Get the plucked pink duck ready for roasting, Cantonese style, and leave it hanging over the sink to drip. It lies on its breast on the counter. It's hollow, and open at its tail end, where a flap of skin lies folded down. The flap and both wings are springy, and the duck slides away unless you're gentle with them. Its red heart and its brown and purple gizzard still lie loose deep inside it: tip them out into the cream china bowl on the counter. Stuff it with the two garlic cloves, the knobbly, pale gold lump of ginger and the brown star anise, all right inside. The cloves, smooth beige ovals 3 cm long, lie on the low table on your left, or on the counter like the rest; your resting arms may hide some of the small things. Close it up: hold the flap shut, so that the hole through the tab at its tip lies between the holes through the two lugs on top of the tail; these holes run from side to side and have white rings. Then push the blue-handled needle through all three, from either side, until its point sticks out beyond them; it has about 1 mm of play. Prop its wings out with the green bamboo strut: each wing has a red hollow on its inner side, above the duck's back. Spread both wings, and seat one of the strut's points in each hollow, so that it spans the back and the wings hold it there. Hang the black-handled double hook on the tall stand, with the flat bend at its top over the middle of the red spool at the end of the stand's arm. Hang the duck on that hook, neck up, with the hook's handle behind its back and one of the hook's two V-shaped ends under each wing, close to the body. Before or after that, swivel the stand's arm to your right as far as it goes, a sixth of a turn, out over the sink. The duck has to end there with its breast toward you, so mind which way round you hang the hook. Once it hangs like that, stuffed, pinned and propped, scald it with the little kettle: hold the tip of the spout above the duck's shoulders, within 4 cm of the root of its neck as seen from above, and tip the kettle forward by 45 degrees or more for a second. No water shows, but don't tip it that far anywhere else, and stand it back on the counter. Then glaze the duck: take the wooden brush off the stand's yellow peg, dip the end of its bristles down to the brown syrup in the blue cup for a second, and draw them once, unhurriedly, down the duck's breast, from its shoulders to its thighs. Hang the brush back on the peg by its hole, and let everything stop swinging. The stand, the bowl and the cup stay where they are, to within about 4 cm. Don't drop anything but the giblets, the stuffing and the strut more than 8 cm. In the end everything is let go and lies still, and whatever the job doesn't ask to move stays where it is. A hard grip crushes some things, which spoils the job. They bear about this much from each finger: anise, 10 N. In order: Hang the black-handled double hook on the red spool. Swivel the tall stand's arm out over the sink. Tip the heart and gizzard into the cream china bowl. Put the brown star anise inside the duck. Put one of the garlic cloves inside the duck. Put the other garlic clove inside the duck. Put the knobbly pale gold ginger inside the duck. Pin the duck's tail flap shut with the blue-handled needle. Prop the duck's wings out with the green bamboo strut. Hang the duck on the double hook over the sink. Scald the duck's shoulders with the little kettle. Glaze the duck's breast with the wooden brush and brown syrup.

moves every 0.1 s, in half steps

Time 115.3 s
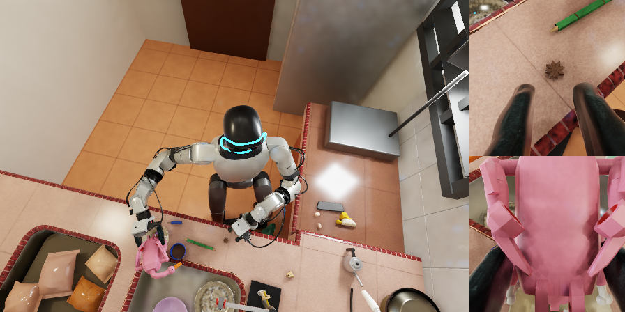C565 R425730262528540413404502470062e429711343 L498748276441568457440498580029e556724321

R499500504486502498490 L485518494
R501502504488502498490 L486516496
R501500504490500499490 L486516498
R499500504494500499490 L488510498
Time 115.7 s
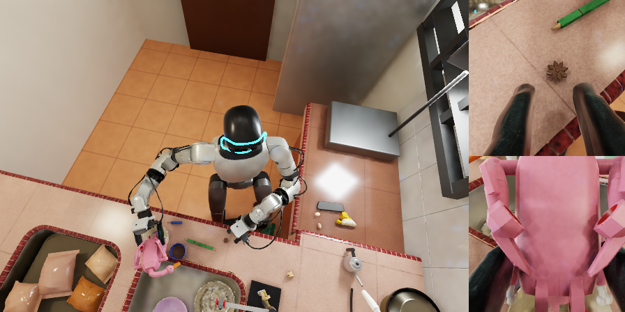C565 R424730262527534410404501472062e431715344 L497751275441568457440499580029e556724321

R499500506482500495490 L490506501
R501502508469500491490 L491502503
R501500510459500490490 L491498503
R501494510457498492490 L491498503
